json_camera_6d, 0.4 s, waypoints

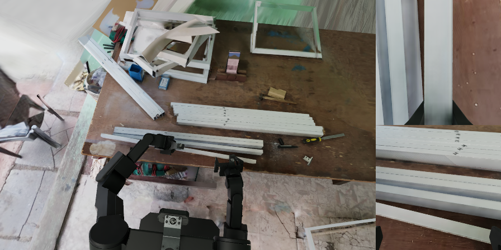R 199 177 1199, -10 -57 82, 100 -5 9, 99. L -79 131 1310, 39 27 88, -17 96 -22, 19. Camera 1297, 2 -44 -90
{"right": {"position": [0.199, 0.177, 1.199], "rotation": [0.010, -0.822, -0.570, 0.995, -0.047, 0.085], "gripper": 0.099}, "left": {"position": [-0.079, 0.131, 1.310], "rotation": [0.906, 0.063, -0.419, -0.169, 0.961, -0.219], "gripper": 0.019}}

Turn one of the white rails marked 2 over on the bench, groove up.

{"right": {"position": [0.192, 0.130, 1.117], "rotation": [-0.174, -0.856, -0.487, 0.932, -0.303, 0.200], "gripper": 0.091}, "left": {"position": [-0.060, 0.140, 1.247], "rotation": [0.854, 0.284, -0.436, -0.160, 0.941, 0.300], "gripper": 0.000}}
